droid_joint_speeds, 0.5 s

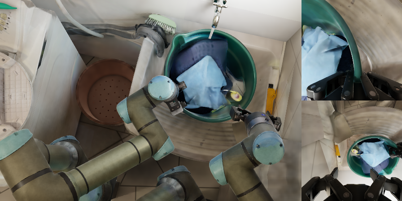R joints 46 -126 111 -96 -69 -41, 381 -264 604, 48 2 -88, -2 100 2, 88. L joints 45 -98 124 -130 -88 -85, 425 -3 365, 19 -12 -97, -64 74 -22, 8. Camera 78 -9 1895, 19 5 -98, 25 -97 0

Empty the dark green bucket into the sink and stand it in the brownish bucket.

[0.00, 0.00, -0.02, 0.03, 0.00, -0.01, 0.00, -0.02, -0.04, 0.02, 0.00, 0.03, -0.01, 1.00]
